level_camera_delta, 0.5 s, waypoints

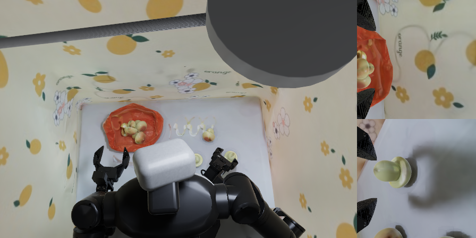R 233 1290 223, 43 79 43, -76 6 64, 64. L -301 1145 243, 6 26 96, 100 1 -6, 92. Camera 1377, -1 95 30, 100 1 0

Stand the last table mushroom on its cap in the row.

R429512632448474534501
